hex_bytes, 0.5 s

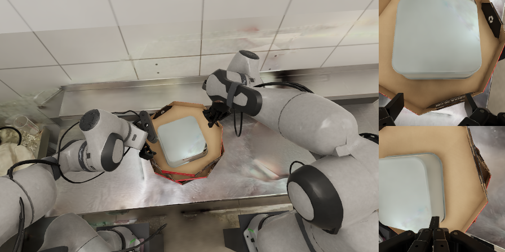R 83 883 417, -29 92 -26, 89 36 27, 1. L -166 891 328, 34 93 13, 34 1 -94, 88. Camera 1213, -1 91 42, 100 1 0

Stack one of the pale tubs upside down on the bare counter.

7FB8037FE8138027FCFFC8027FF7FA800800800006
